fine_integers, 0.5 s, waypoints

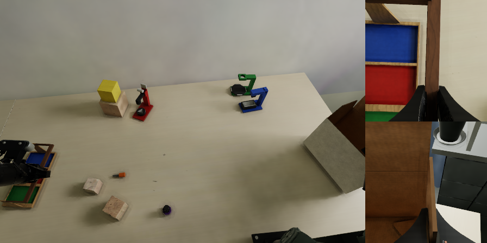R 162 -629 179, 23 -79 -57, -96 -28 0, 2. L 300 406 73, 42 -5 -91, -13 -99 -1, 13. Camera 4 -34 723, 57 -5 -82, -9 -100 0
16223,-62923,17892,19015,-14260,10030,249,30036,40631,7299,30426,-2086,6676,1256

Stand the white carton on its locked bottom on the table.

16438,-63173,16570,18872,-14129,10153,0,30036,40631,7299,30417,-2101,6674,0
